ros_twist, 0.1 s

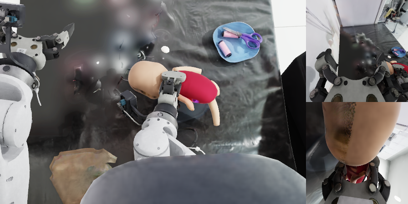R 516 -46 79, 86 -26 -45, 48 6 88, 52. L 561 238 315, 95 -16 -27, -16 -99 1, 121. Camera 150 20 986, 32 -1 -95, -2 -100 0

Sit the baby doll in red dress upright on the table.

right_twist: {linear: {x: -0.005, y: -0.012, z: 0.000}, angular: {x: 0.02, y: 0.00, z: 0.03}}
right_gripper: {position: 0.012}
left_twist: {linear: {x: 0.000, y: 0.000, z: 0.000}, angular: {x: 0.00, y: 0.00, z: 0.00}}
left_gripper: {position: 0.121}
